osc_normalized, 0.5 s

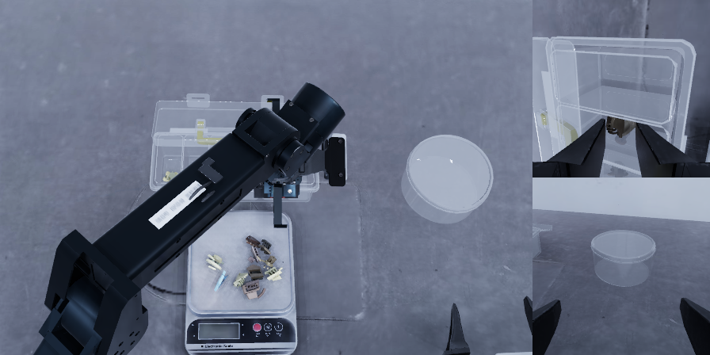R 238 -291 112, 97 8 -22, 9 -99 4, 88. L 462 -25 54, 41 -2 -91, -91 -3 -41, 21. Camera 8 14 892, 46 -3 -89, 2 -100 4

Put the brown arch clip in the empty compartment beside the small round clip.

[0.000, 0.000, 0.000, 0.000, 0.000, 0.000, -1.00, 0.019, 0.000, -0.057, 0.012, 0.014, -0.011, 0.64]
